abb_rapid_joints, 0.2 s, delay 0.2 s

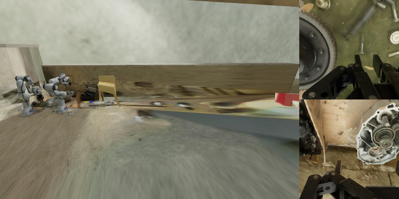R joints -3 -63 -8 -160 -4 127 -8, 352 -363 418, 51 -1 -86, 1 100 -1, 88. L joints -28 5 24 -151 -7 155 131, 432 279 79, 0 -1 -100, 77 -64 1, 26. Camera -2819 -1555 1229, 92 -17 -36, -19 -98 0
T_ROB_R: MoveAbsJ [-2.9,-63.5,-8.2,-159.7,-3.7,127.0,-7.9], vmax, fine, tool0;
T_ROB_R: g_MoveTo 88.4;
T_ROB_L: MoveAbsJ [-28.1,4.7,23.9,-150.6,-7.0,155.1,131.1], vmax, fine, tool0;
T_ROB_L: g_MoveTo 25.6;

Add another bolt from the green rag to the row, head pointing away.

T_ROB_L: MoveAbsJ [-26.4,12.2,21.7,-147.7,-11.5,157.8,134.6], vmax, fine, tool0;
T_ROB_L: g_MoveTo 26.3;
